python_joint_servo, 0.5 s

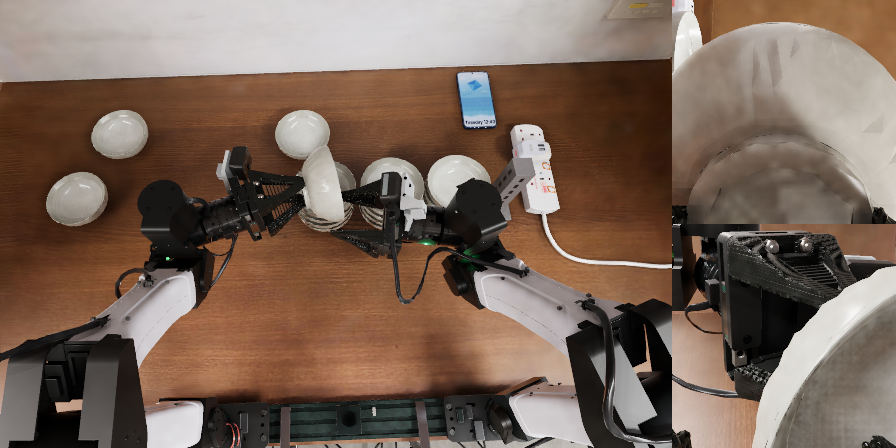R joints 19 91 35 56 -61 1, 295 15 234, 16 99 1, 99 -16 -2, 53. L joints -3 89 34 52 69 -89, 333 79 235, 32 -95 -1, 3 0 100, 56. Camera 66 24 793, 36 0 -93, -4 -100 -1
right.servo_j([0.338, 1.580, 0.606, 0.975, -1.066, 0.020])
right.gripper.move(0.053)
left.servo_j([-0.044, 1.552, 0.596, 0.915, 1.208, -1.556])
left.gripper.move(0.056)

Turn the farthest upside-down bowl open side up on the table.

right.servo_j([0.341, 1.580, 0.606, 0.975, -1.065, 0.019])
right.gripper.move(0.000)
left.servo_j([-0.044, 1.553, 0.595, 0.920, 1.205, -1.554])
left.gripper.move(0.015)
